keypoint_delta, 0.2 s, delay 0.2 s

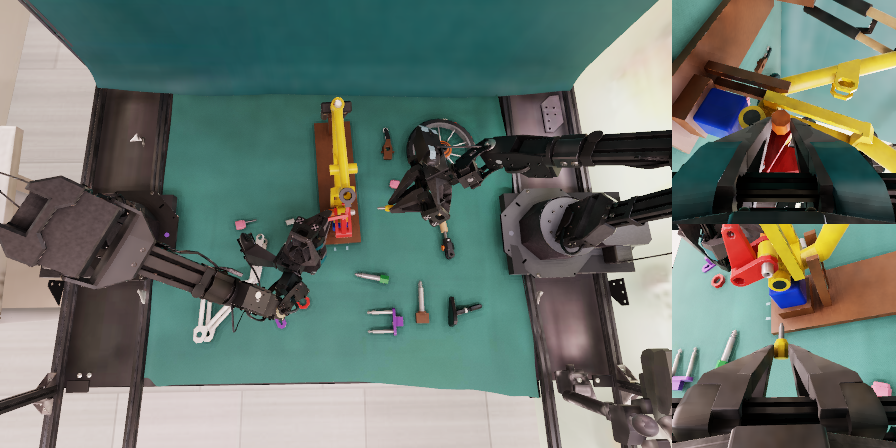R 133 686 196, -75 60 -29, -6 37 93, 12. L -8 676 168, 43 27 86, -2 -95 30, 15. Camera 793, 2 97 22, 100 -2 0

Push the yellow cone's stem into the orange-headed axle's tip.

R465486508511500484512496460 L500500500500514496499485505
